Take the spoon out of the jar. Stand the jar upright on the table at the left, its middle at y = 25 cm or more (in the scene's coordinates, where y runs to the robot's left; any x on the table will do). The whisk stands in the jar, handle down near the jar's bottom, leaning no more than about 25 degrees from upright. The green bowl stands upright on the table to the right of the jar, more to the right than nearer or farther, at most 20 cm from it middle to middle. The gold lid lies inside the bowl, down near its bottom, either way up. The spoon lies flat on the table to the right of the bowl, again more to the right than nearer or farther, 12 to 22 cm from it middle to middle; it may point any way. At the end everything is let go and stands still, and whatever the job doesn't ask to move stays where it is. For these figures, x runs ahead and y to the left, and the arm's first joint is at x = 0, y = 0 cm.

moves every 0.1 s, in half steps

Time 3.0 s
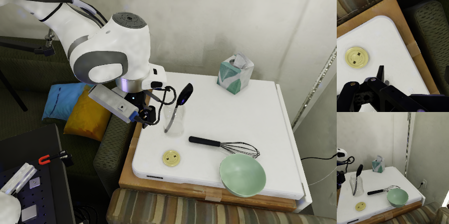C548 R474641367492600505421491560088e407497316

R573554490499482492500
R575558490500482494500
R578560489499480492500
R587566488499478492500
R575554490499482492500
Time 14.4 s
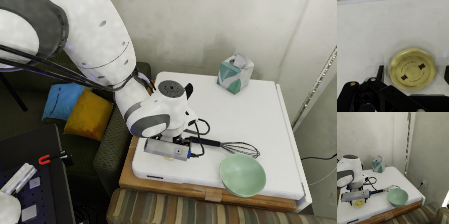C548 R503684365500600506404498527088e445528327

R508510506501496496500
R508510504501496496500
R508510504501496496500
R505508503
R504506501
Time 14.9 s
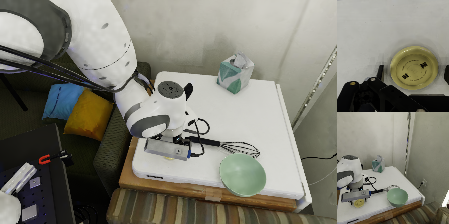C548 R503686366501600506404499526088e446529327

R503502497
R503500495
R503498495
R501498496
hold
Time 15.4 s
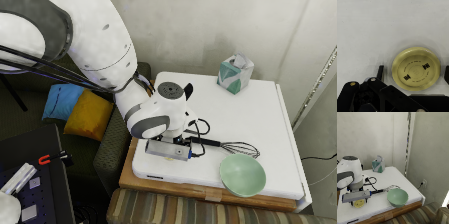C548 R504686365502600506403500525088e446529328

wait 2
R499496496
R498494494
R498494494500500500460
R497494497500500500460
R497494497500500500460
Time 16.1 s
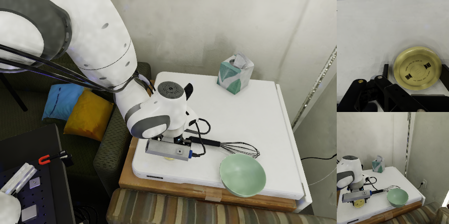C548 R504685365502600506403501525071e445529328

R492498496500500500460
R489500493499502503460
R489500491499502503460
R489500491499502503460
R489500493
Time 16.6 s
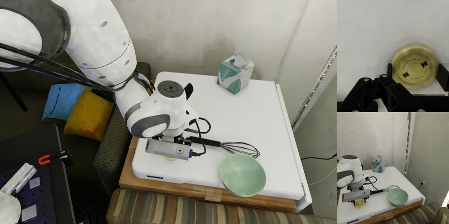C548 R504685365502600506403501525066e445528328

R490498495
R490498495
R490498495
R489484493
R489470493
R491446491
R493424492
R494410489
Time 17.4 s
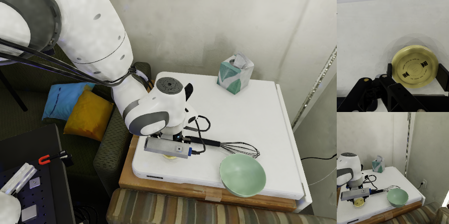C548 R504680365502600506403501525066e443525327

R492404490
R492428490
R491452491
R491474492
R492488494
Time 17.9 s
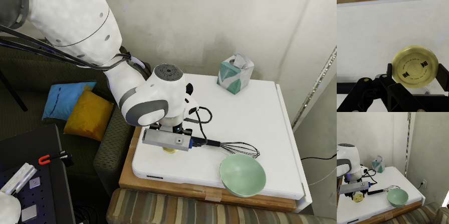C548 R503670364503600505403501525066e438518324

R494492496
R497492497
R499490498
R499490503
R499492504
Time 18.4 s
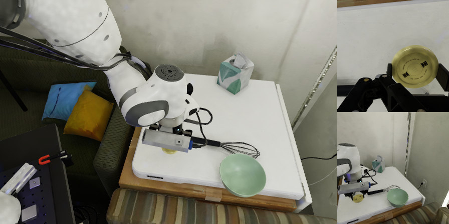C548 R503670363502600505403500526066e437518324

R497496505
hold
hold
hold
hold
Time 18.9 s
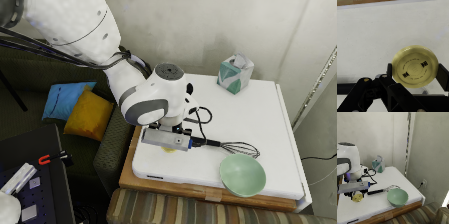C548 R502669363501600506403500526066e437517323

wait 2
R520480491501506497490
R536456482501512497490
R559448470499518498490
R575448460500522500490
R583456458500524500490
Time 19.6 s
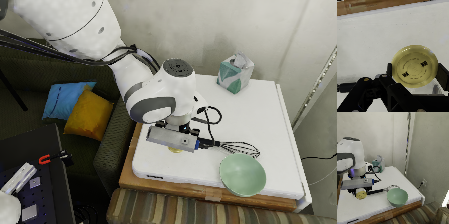C548 R510662359502600507406500534066e436515320

R589470458498524501490
R591482457498524501490
R592490461498524501490
R595498464498526501490
R599506463498526501490
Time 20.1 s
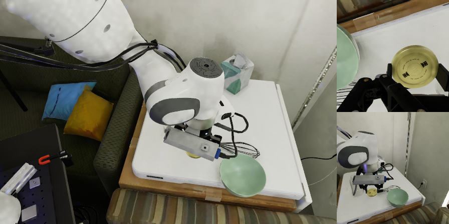C548 R524656350503600506412500547066e438516317

R602510464498524501490
R604514463498524501490
R605516461498524501490
R605516461498524501490
R604518463498524501490
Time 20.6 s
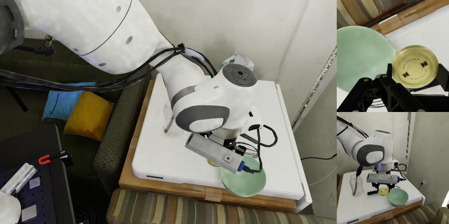C548 R540654341504600506419500558066e444521315

R597520468498522501490
R586522473497520499490
R575522479497518499490
R561522486497514499490
R551520489498512501490
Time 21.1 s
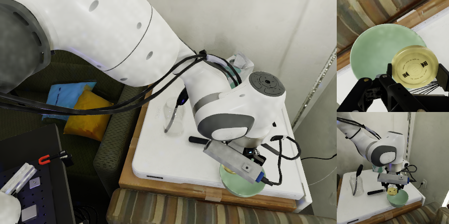C548 R551655336505600506425499566066e449527314

R546520491498510501490
R541518490498508501490
R539520491496508499490
R537520492496508499490
R535520492496508499490
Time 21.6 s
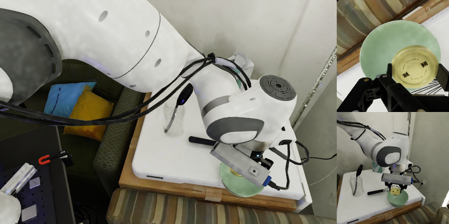C548 R556656334505600506428499569066e451531313

R535520492496508499490
R530518494496506499490
R524516496
R520516497
R516516499
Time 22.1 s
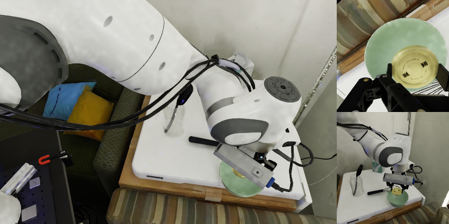C548 R558656333505600506429499570066e452533313

R516516499
R515516499
R515514499
R511510501
R507506502
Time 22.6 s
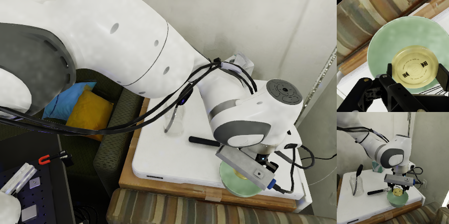C548 R560658333505600505430500571066e454535314

hold
hold
R497496497
R496496495
R496496495
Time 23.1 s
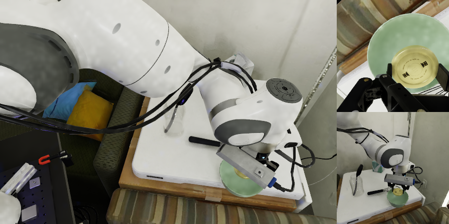C548 R560658333505600504430501571066e454536315

R495496497
R496496499
R496496499
R496496499
R496496499
R497522497
R497546497
R497568497
R501578497
R510576499
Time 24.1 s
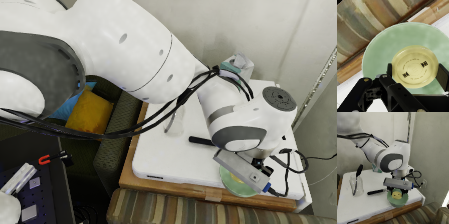C548 R557665332503600503430499571066e455538315

R518566503
R521550506503500495490
R523540507504500494490
R523534507504500494490
R523532507504500494490
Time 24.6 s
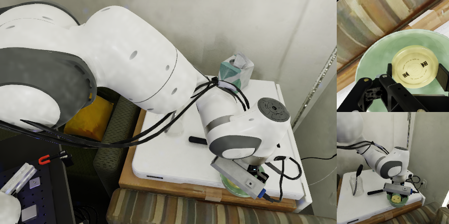C548 R557672332502600503430499571066e457543315

R523532507504500494490
R523534507504500492490
R523534507504500492490
R522530508504500494490
R520524508504500494490
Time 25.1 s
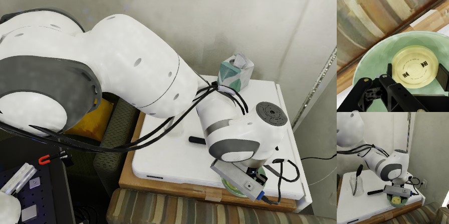C548 R557676332502600503430499571066e458545316

R522518508504500494490
R520514508504500494490
R520512508504500494490
R520514508504500494490
R516514505504500494490
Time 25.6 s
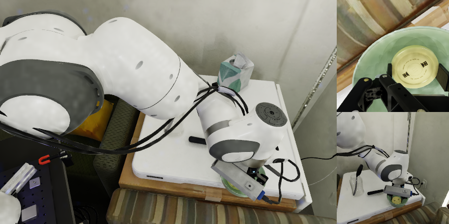C548 R559676332503600503430500571066e458546315

R511512503503500497514
R506506500503500497508
R503500501502500499508
R501496502
R499496503
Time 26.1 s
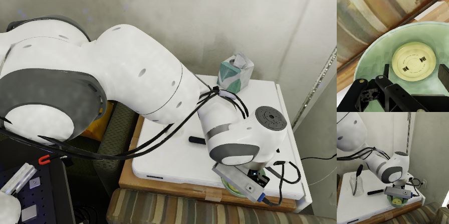C548 R560678333505600505430500572073e459548315

R496498501
R494498500
R494500500
R494500500
R494500500
R494500500
R494500500
R494500500
R496500499
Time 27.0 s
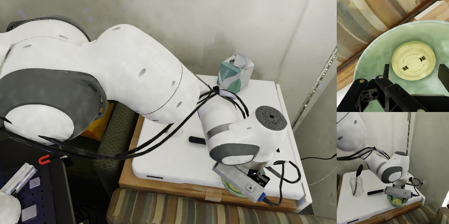C548 R560678333505600505430500571074e459548315

R496498499
hold
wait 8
R499460498
R497422499
R493382504499502498500
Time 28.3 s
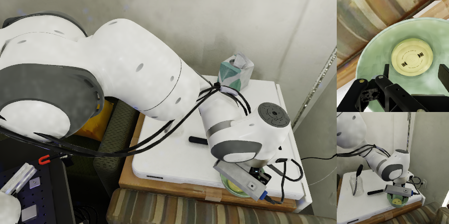C548 R561673333505600505430500571074e458545315

R485356507501506497500
R463356527501512496514
R441366545503520495514
R418384565503524495512
R408398577503526495500
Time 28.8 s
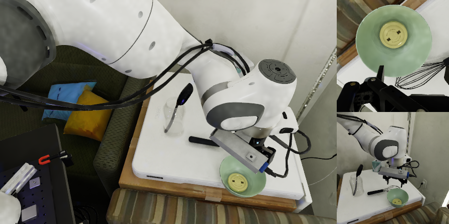C548 R555647341508599508435499576088e448527316

R403410583502528493500
R406416584503528489500
R417430572503526489500
R426440563503524489500
R437448553501522489500
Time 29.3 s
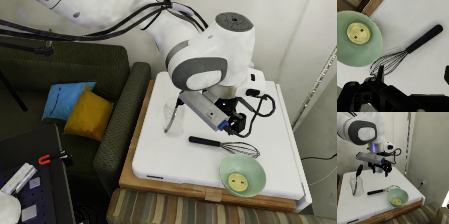C548 R539633359511599509445499583088e433512321

R460464530499516492500
R464466531499516490500
R465466535498516488500
R460462545498518488500
R470468537498514488500
